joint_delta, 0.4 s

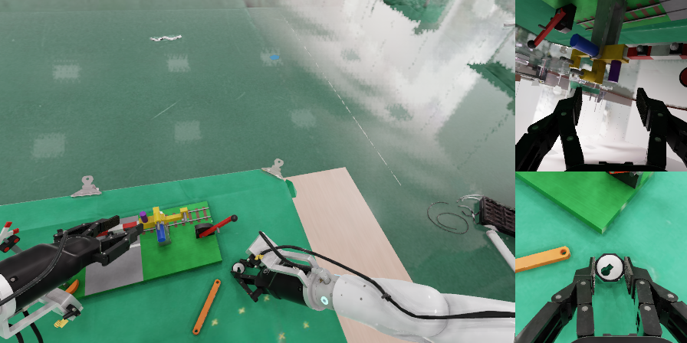R joints 69 -47 -92 66 -47 -5 18, 498 -142 25, 54 45 -71, 65 -76 0, 31. L joints -63 51 58 -67 67 22 142, 582 81 166, 62 -59 -51, 58 79 -21, 58. Camera 231 -48 742, 59 -23 -77, -24 -97 9

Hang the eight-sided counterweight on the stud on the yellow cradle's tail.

R560520386600389623385487 L471495482600332628267501
